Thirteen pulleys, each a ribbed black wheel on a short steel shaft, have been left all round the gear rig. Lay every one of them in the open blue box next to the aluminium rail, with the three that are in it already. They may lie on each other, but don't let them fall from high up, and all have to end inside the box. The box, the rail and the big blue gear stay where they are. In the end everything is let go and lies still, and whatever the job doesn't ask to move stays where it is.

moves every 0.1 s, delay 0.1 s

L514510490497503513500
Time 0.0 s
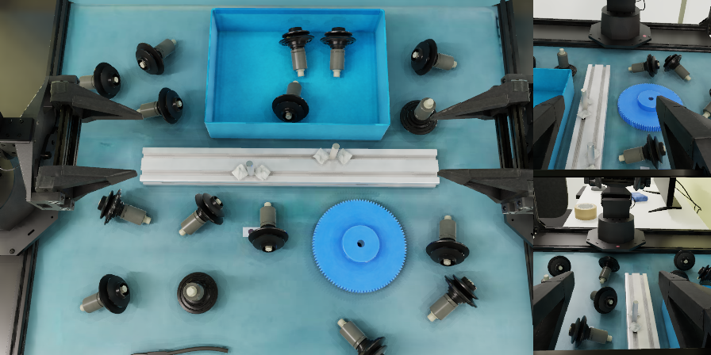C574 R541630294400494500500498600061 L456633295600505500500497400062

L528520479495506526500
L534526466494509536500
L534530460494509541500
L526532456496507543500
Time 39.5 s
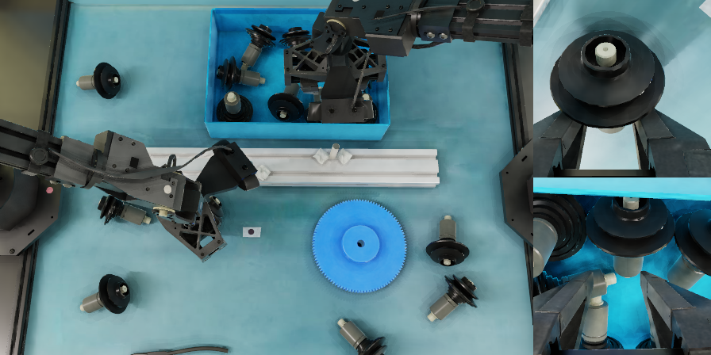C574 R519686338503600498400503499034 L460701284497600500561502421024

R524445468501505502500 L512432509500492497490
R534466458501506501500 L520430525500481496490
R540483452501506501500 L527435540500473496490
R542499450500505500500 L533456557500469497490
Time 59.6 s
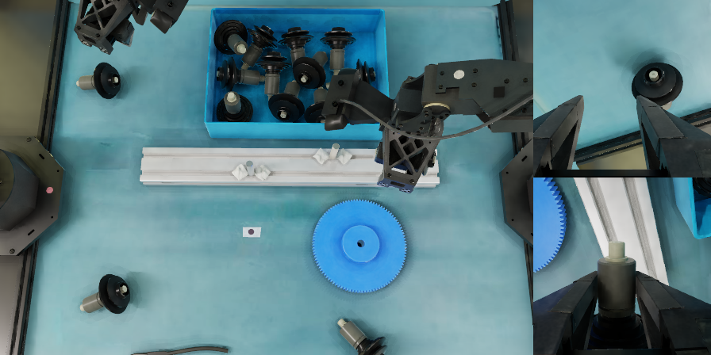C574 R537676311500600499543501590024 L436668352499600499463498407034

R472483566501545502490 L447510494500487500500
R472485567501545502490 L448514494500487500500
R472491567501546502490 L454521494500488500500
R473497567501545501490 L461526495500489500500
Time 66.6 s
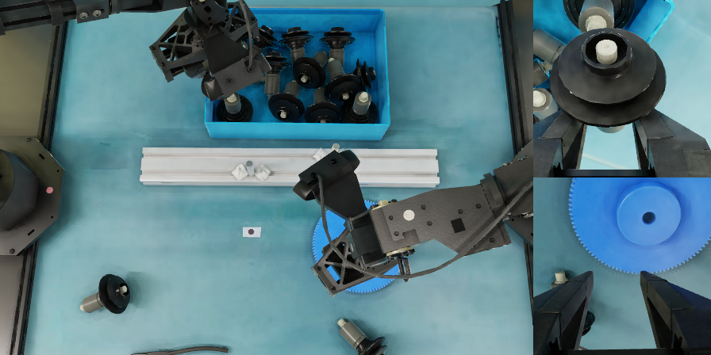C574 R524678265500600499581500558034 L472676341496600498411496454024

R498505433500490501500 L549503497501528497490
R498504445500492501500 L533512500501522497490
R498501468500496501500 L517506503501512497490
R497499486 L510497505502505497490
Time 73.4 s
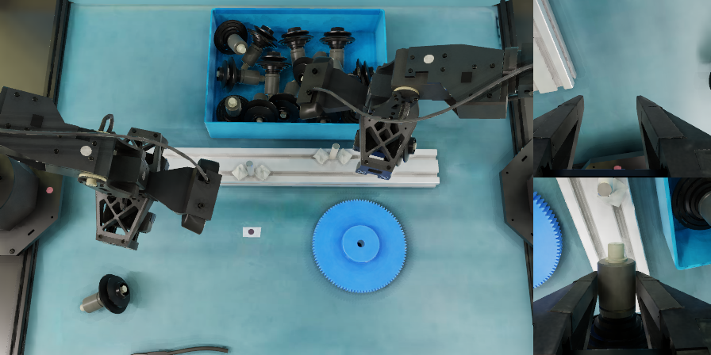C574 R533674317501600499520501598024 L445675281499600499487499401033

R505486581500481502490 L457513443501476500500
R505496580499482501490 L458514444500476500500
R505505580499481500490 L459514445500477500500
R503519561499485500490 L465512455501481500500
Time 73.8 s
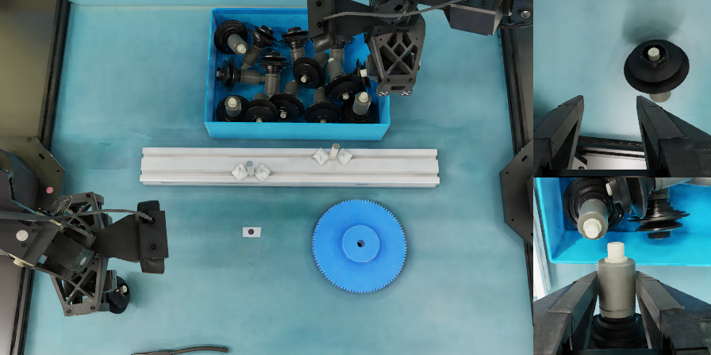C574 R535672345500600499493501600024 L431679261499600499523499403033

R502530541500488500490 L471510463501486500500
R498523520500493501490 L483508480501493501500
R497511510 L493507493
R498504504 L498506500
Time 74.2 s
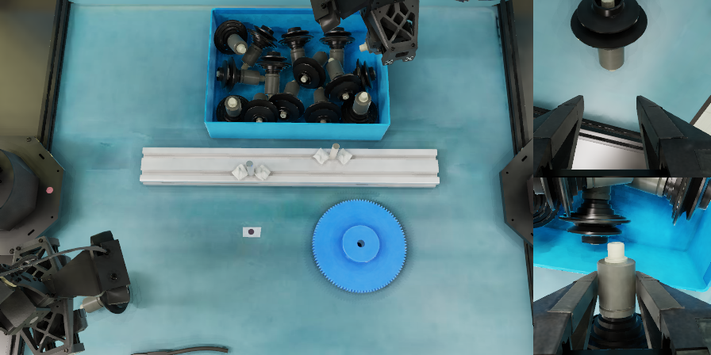C574 R536678354500600499482501598024 L424680251500600498535498406033

R499503503 L499506502
R498503503 L499506502
R499502503 L499505501
R499501503 L499503501
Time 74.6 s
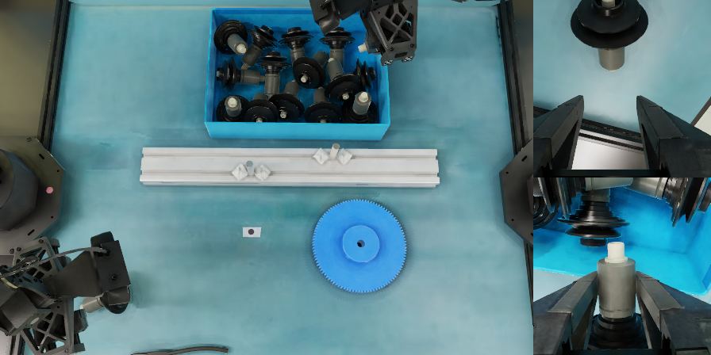C574 R536679354500600499482501598024 L423681251500600498535499406033

R498500503 L500502501
R498499502
hold
hold
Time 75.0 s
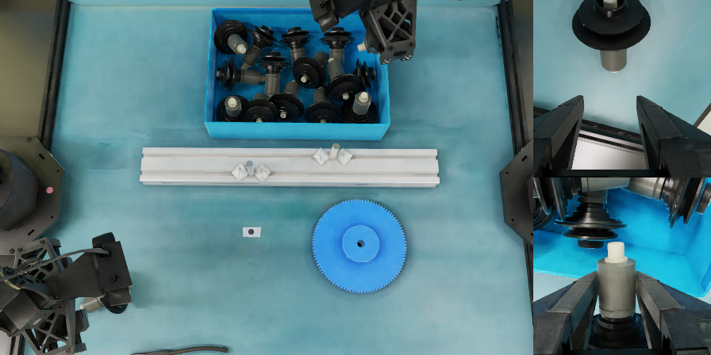C574 R536679355499600499482501598024 L423682252499600499535500406033

hold
hold
R486498504500502500490 L500516500501499500523
R470495507500504500490 L500531500501498500523
R471509505500505500490 L501539499500498500513
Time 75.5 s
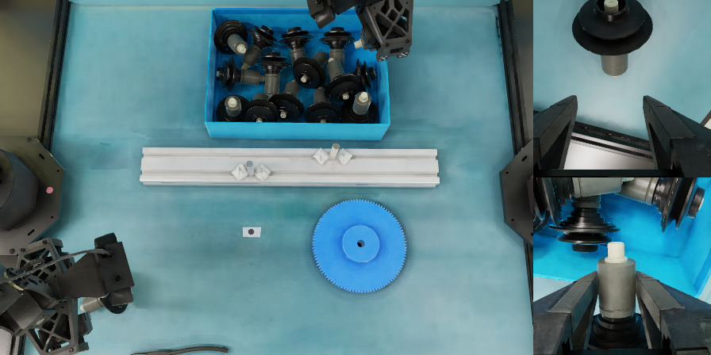C574 R532678357499600499485501599024 L424686252499600500536501407055

R477524500500503500490 L500539498
R487527498 L500531499
R493523499500502500490 L500524499
R496516498 L500517499
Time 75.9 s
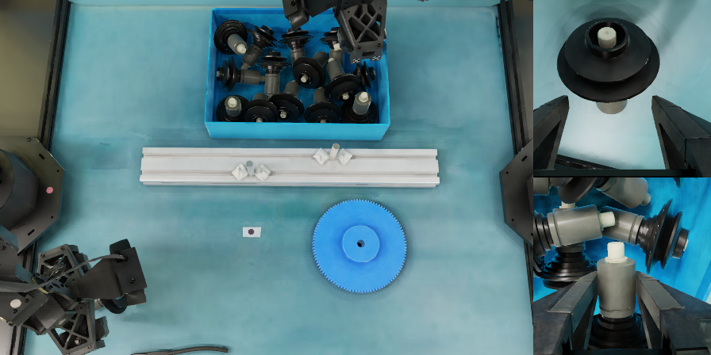C574 R526685358499600499488501599024 L424697252499600500536501407056

R499513497 L500513500
R500508495 L499508500
R501505495 L499503500
R501503495
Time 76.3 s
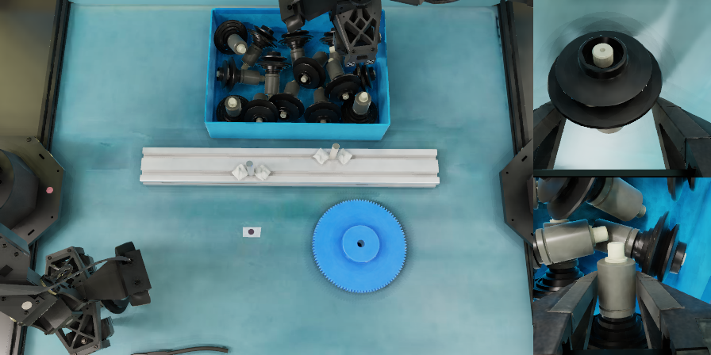C574 R525689359498600499489500599024 L424702252499600500536500407056

R501503494
R501502495
R501501497
hold
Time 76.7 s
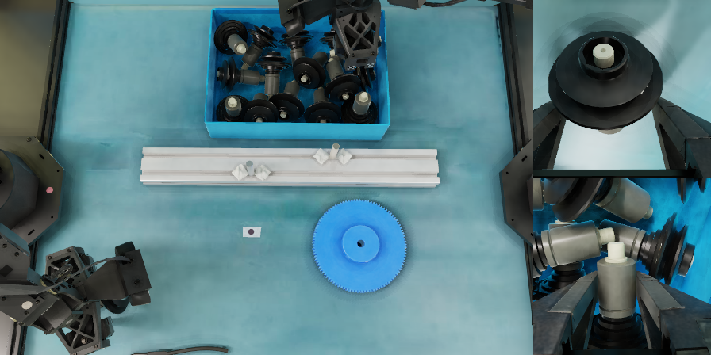C574 R526690358499600499489501599024 L424702252499600500536501407056

hold
hold
R500499500500500500514 L500500500500500499460
R500499500500499500511 L500500500500500499460
R500499500500500500508 L501499500500500500460
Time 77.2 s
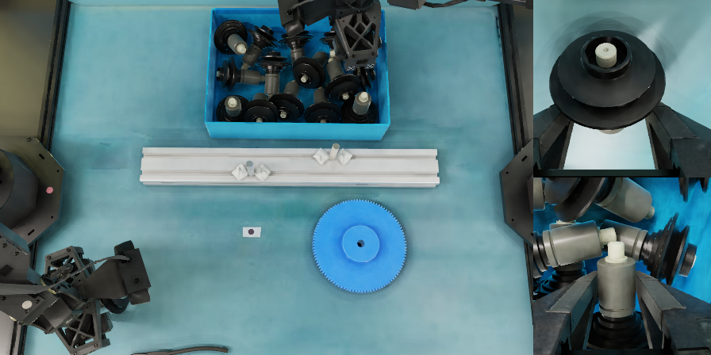C574 R526690357500600499489501599030 L424702252499600500537501407034

L501499499500500500477
L501499499500500500478
L501499499500500500478
hold
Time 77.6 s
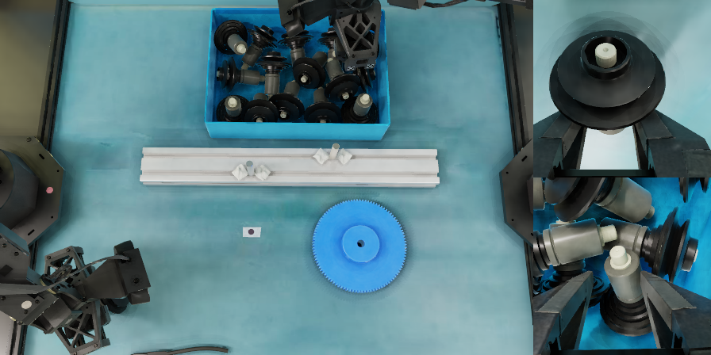C574 R526690358500600499489501599034 L424702252499600500537501407024

hold
L501499498
R499490500 L501499498
R499480500 L502499498
R498466501 L503485502
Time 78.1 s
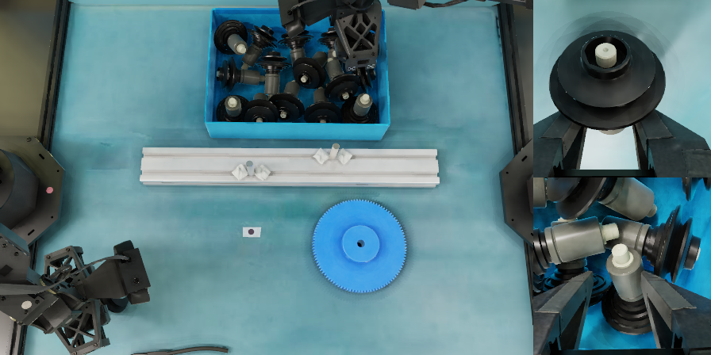C574 R526689357501600498489502599034 L423702252499600501537501407024

R498456502 L504471505
R504453502 L516460525499497499490
R510453502 L526457544499493499490
R523462502 L536466562499481499490
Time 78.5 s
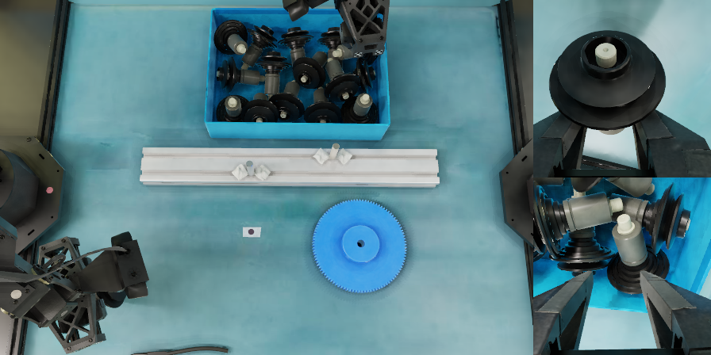C574 R528675356501600498489502599034 L427690259499600500538501407024

R533470503 L539476568500473499490
R543482503 L541483569500464500490
R546489502 L543485568500458499490
R547492501 L546487566500454500490
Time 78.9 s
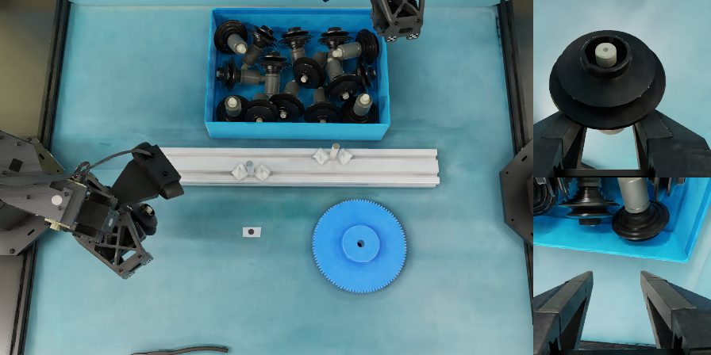C574 R540666356499600499488501599034 L442683283499600500571500430024

R547493501 L548489563500453500490
R544494501 L551489561500452500490
R542495501 L552490559500452500490
R536497500 L554490557500452500490
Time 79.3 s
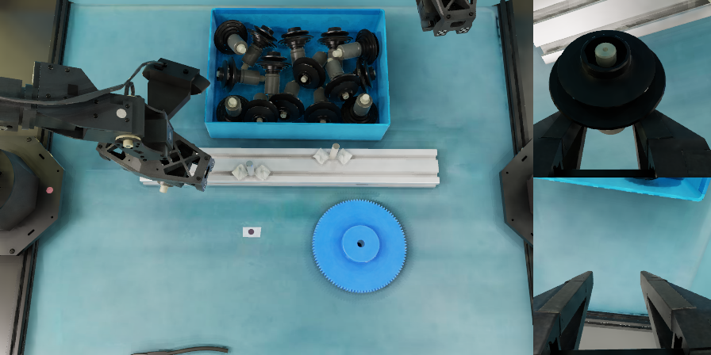C574 R553663356499600499489501599034 L457680301499600500597501476024

R530498500 L555490556500453500490
R519500500 L557489556500453499490
R510502501 L558489555500453499490
R505504501 L558491556501453499490
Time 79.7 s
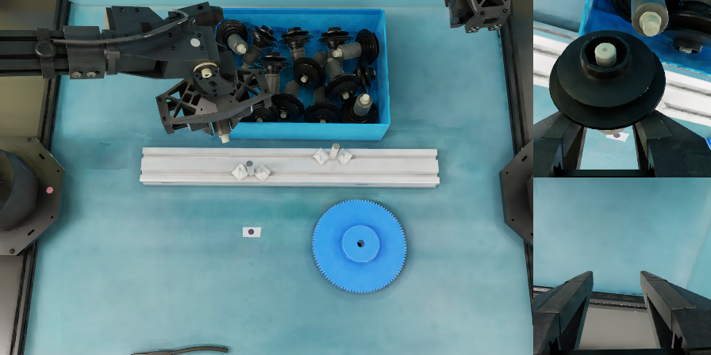C574 R561662356498600500489500599034 L477677321499600499594501535024

R503504500 L557494555501454499490
R503503500 L543506544501461500490
R503503501 L531515533501468499490
R503503501 L516511520501482499490
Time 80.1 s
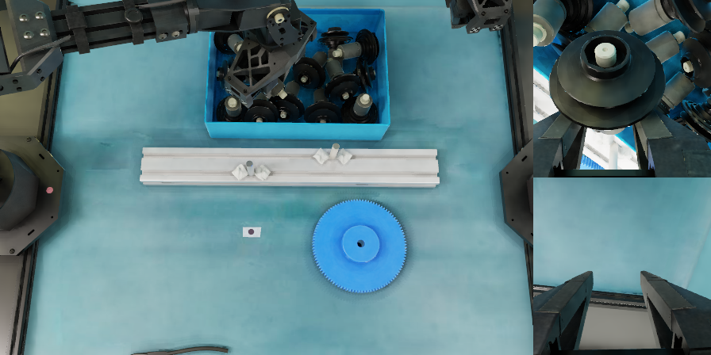C574 R562662356499600500489500599034 L495679337499600499562501578024

R502502501 L507501510501493499490
R501502500 L503494506501498498490
L501493505
L500494505
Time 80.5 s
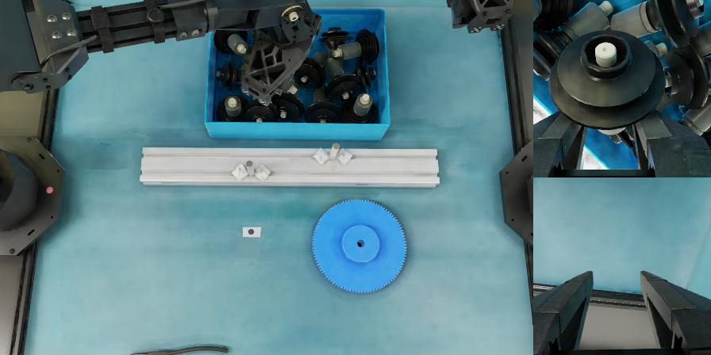C574 R562662356499600499489500599034 L498682339498600499554501584024

L500493505
L500494505
L500495503
L501495502
L501495500
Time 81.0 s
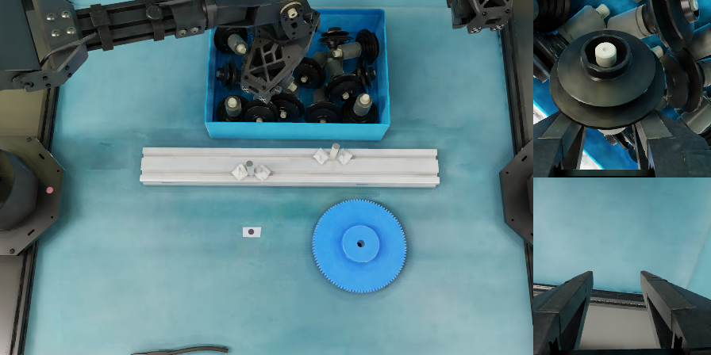C574 R562662356499600499489501599034 L498682340499600499553501585024

L501495500
L516505502
L532514503
L529527501
L520534497499501503490
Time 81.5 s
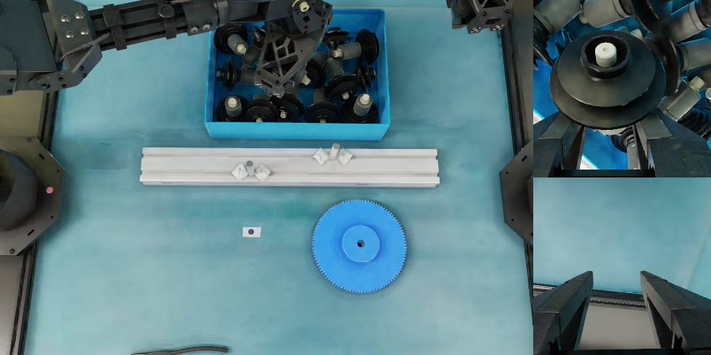C574 R562662356499600499489501599034 L504682342502600501552498585024

L510529495
L505525495
L502518495
L501513496
